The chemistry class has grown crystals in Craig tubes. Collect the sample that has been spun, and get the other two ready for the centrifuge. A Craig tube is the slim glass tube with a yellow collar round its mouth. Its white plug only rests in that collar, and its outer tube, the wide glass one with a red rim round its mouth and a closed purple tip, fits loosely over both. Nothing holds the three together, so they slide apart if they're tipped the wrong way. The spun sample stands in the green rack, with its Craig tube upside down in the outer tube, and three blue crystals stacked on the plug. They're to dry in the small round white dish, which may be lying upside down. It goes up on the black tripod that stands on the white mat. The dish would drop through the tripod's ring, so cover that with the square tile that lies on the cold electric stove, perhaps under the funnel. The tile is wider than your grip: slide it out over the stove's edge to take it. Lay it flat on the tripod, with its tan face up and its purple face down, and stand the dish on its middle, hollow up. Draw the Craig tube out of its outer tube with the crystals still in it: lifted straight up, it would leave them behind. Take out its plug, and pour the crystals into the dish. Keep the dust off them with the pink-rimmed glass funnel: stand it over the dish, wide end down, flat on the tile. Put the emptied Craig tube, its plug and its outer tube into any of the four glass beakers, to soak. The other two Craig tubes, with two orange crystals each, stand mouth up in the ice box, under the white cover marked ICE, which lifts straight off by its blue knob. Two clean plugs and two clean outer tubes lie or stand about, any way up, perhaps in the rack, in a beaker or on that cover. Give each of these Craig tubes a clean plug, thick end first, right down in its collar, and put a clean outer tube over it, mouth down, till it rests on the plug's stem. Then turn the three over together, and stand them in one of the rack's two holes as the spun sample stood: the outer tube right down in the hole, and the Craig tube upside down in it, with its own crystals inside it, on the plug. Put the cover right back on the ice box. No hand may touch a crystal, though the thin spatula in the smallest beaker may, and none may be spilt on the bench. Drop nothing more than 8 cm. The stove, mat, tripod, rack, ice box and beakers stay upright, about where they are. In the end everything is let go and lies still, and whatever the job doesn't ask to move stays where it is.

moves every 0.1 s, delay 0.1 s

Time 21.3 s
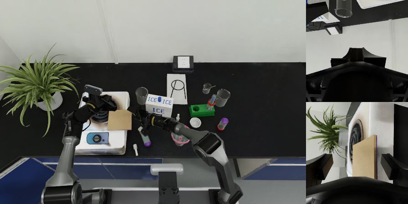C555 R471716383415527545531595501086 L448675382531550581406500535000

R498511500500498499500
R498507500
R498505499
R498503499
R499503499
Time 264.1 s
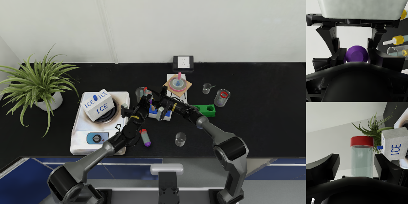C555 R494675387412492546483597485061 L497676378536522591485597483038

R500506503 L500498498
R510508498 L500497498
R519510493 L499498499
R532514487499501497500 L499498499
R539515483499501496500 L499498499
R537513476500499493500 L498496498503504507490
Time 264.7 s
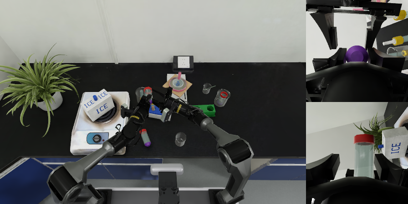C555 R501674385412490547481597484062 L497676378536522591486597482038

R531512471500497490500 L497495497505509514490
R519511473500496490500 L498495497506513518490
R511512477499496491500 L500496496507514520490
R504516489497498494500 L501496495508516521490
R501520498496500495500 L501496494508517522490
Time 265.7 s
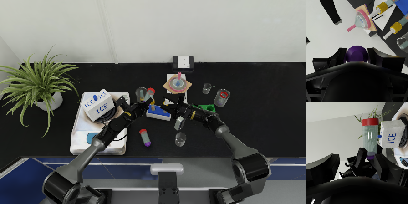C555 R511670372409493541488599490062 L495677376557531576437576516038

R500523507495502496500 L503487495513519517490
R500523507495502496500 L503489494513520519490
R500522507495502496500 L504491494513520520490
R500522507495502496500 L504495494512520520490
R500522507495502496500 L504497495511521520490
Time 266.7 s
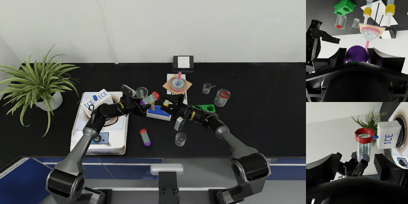C555 R512673372409496542490599488062 L493676372569551551433518572038

R500507503 L505494498502508502490
R500506502 L507493500500502496490
R500506502 L508491501500500494490
R500506502 L508491501499500493490
R500505502 L507490502499500493490
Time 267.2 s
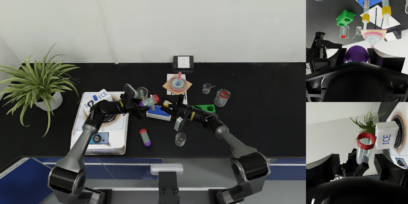C555 R512674372409497542491599487062 L492678371568557546440508579038

R500505502 L508490502499500493490
R500505502 L508490501499499493490
R500505502 L508491501499499493490
R500505502 L508490501499499492490
R500504502 L508490501499499492490
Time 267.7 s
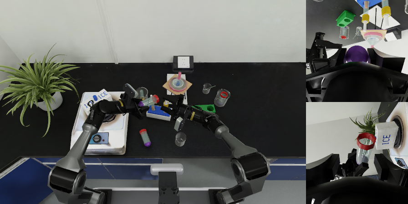C555 R512674373409497542491599487062 L491678372568557546440507580038

R500504501 L508490501499499492490
R500503501 L508490501499499492490
R500503501 L508490501499499492490
R500503501 L509490501499499492490
R500503501 L509490501499499492490
R500502501 L507491501499499493490
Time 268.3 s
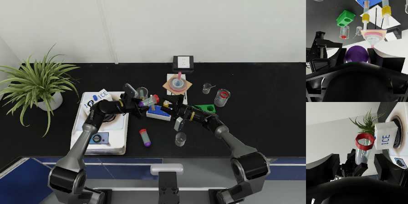C555 R512674373410498542491599486062 L492677372568557546440508580038

R500502501 L507491502499499493490
R500502501 L507491502499499493490
R500502501 L507491501499499493490
L507491501499499493490
L507491501499499493490
L507491501499499493490
L507491501499499493490
L506492502500499494490
L503495502500499496490
L501497502
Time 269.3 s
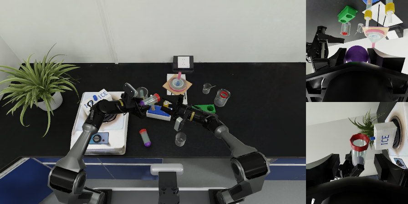C555 R512675373410498543491599486062 L493676372571554546440511579038

hold
hold
hold
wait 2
R489499504
R480498507501500499500
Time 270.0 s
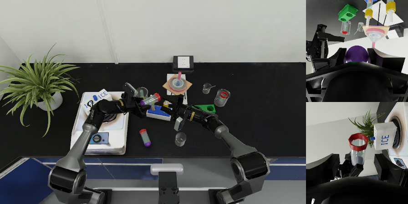C555 R512675373410498543491599485062 L493675372571553546440512579038

R475496508
R482492505
R485490505503500502500
R486489505504500502500
R485488505504500502500
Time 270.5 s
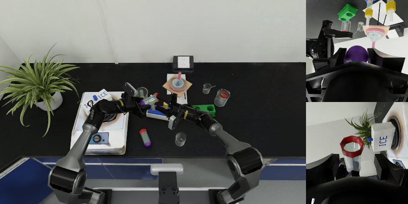C555 R504678376410501543493598483062 L493675372571553546440512579038

R487488504504500501500
R491488502504500501500
R492487501504500501500
R491487501504500502500
R490487502504499502500
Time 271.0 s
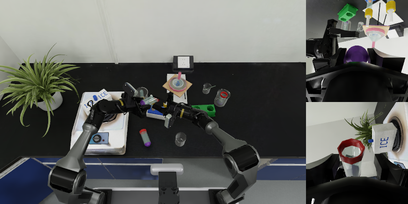C555 R501677378410501543493598484062 L493675372571553546440512579038

R490487501504499502500
R492487500504499501500
R495487499504500501500
R497486498503500501500
R497487497503500501500
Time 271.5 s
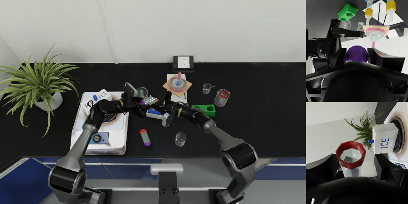C555 R499678379410501543494599484062 L493675372571553546440512579038

R497486497504499502460
R497486496504499502460
R497487496503499502460
R497491494503498501463 L500497499
R497491494503498501463 L500497499
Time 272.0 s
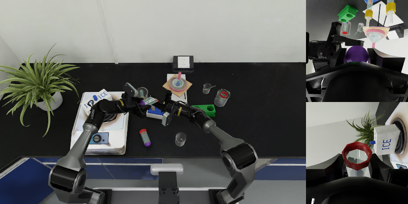C555 R499676380410500544492599485038 L493676372571553546440512579038

R497491494503498501463 L500498500
R497491494503498501490 L500498500
R497491494503498501490 L500498500
R497491495503498501490 L499497500
R497492495503499501490 L499497500
R497492495503499501490 L499497500
R498492496 L500497500
R498492496 L500498499
R498493496 L500498499
R498493496 L499498500
R498492496 L499498500
R498493496 L500498500
R498492496
R498492496 L500498499
R498493496 L499498500
R498493496 L499498500
R498493496
R498493496 L500498499
R498493496 L500498499
R498493496
R498494496
R499495496
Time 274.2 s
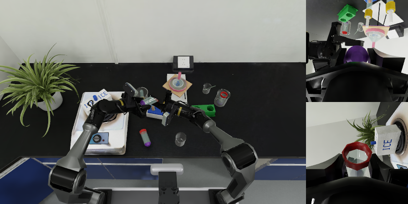C555 R499676380410499544492599486038 L493676372571553546440511579038

R499495496
R498495496
R499496497
R499496497
R499496497 L500500500500500500525
R498496497 L500500500500500500525
R499496497 L500500500500500500520
R501497499 L500503499
R503497502 L501504499
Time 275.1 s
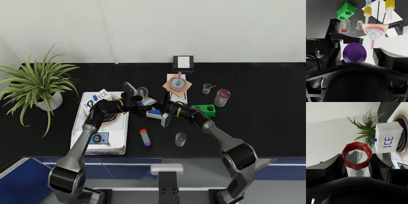C555 R497675378409498542492599487038 L493674372571552548439511579060

R503498502 L501504499
R503498503 L500504499
R503498502 L493499494
R504498502 L487495490498501501500
R508484506 L481491484
R513470510499502501490 L479490481497502501500
R517461513497504503490 L486495485497503501500
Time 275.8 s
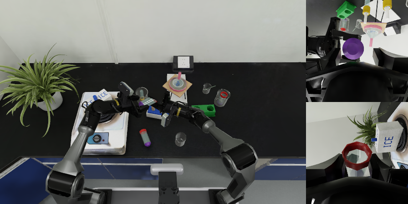C555 R497674378409498541493599488038 L489671370571551549438511578060

R520460516494507504490 L494501491497503501500
R516472513488510509490 L499505495498503501500
R512482511483513513490 L501507497498503501500
R508489508479514516490 L502506497498503501500
R507493507477515518490 L502507497498503501500
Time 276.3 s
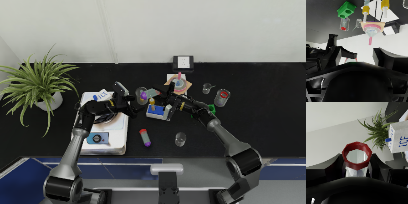C555 R501660380412493547481596480038 L485668368571551548438512578060

R507493506476514518490 L502507497498503501500
R508492506477514518490 L502507497498503501500
R508490506477513518490 L502508497498503502500
R508490505477512518490 L502508497498503502500
R509489504477510516490 L502507497498502501500
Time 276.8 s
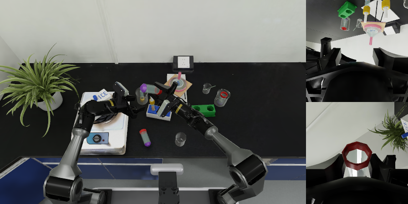C555 R501656380425489565453579460038 L486668368572551548439512578060

R510488504478509515490 L501507498
R510486504478508515490 L501507498
R510481503478507516490 L501507498
R511480503477507516490 L503510500498501501487
R511480503477506515490 L504513501499499502487
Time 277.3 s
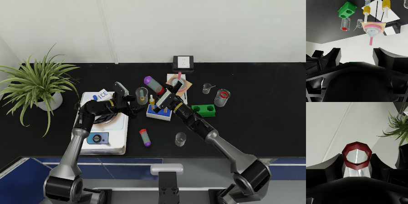C555 R504653381436498577432550445038 L486668368572551548439512578058

R512480503477506515490 L512530509502493503493
R512481503478506515490 L521545517504487503500
R514482504479506515490 L527558523508483504500
R514483505479506516490 L530563527511480505500
R515486505478505516490 L533564528513479505500
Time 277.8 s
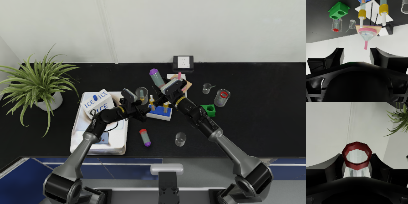C555 R508649381442514580420512441038 L493681372564548560429507570049

R516489506477505517490 L535562528514478503500
R516493506476503517490 L535559526516478501500
R514496506475501517490 L537555525517479499500
R512498505475498517490 L536550524519479498500
R510500505475497517490 L535545524520480496500
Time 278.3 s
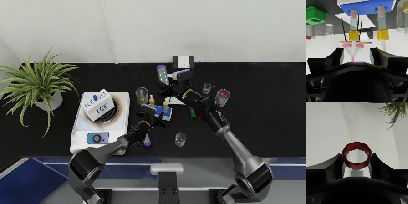C555 R512645379439527574421468447038 L508711382539540583410500543049

R509500505478496516490 L527530524518483495500
R509500504479495515490 L522516524516488495500
R509499504479494515490 L516501518512494497500
R509498504479493516490 L512494511510499499500
R507500504485496511490 L511486505509502500500
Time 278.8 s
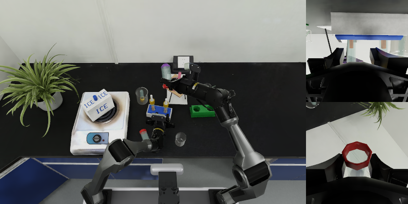C555 R515642378426531560438434457038 L514731391517531594402501517049

R504503504491498505490 L512480502509504501500
R502504505496500501490 L513477500509505501500
R503505505 L513476500509506502500
R503505506 L513477499509506502500
R503505506 L513477499509507502500
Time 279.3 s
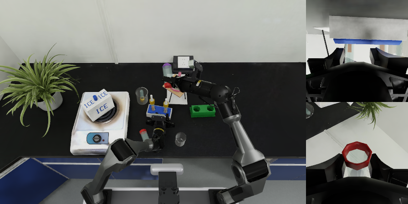C555 R515641378422530555444426462038 L514733392515531594401503515049

R503505506 L513477500509507502500
R503505506 L513477499509507503500
R503505506 L513477499509507503500
R503505506 L513477499509507503500
R502504505 L513477500509507502500
R502503504 L513477500509507502500
R502503503 L513477499509507503500
R502503503 L513477499509507503500
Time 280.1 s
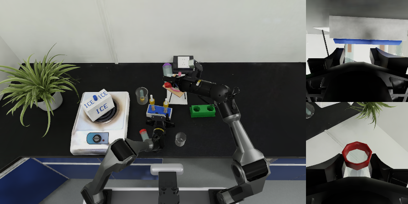C555 R515642379422531555444426463038 L513733392515531594401503514049

R502504503 L513477500509507503500
R502504503 L513477499509507502500
R502504503 L513477499509506502500
R502504503 L513477499509507502500
R502504503 L513477500510507503500
R502503503 L513477499509507503500
R501503502 L513477499509507503500
R501501501 L513477500510507503500
R500500501 L513477500509507503500
L513477499509507503500
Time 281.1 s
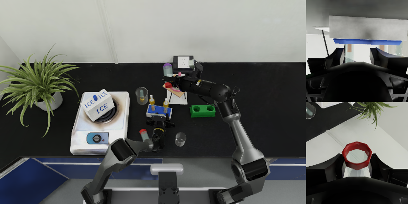C555 R516643380423531555444426463038 L513733392515531594401503514049

L513477499510507503500
L513477500509507502500
L513477500509507502500
L513477499509507503500
L513477499509507503500
L513477499510507503500
L513477500509507503500
L513477500509507503500
L513477499509507503500
L513477499509507502500
L513477499509507502500
L513477499509507503500
L513477499509507503500
L513477500509507503500
L513477499509507503500
L513477499509507503500
L513477500509507502500
L513477499509507502500
L513477499509507503500
L513477499509507503500
L513477499509507503500
L513477500509507503500
L513477500509507503500
L513477499509507503500
L513477499509507503500
L513477499509507502500
L513477500509507503500
L513477500509507503500
L513477499509507503500
L513477499509507503500
L513477500509507503500
L513477499509507503500
L513477499509507503500
L513477499509507503500
L513477500509507503500
L513477500509507503500
L512478499509506502500
L512479499509506502500
L512479499509506502500
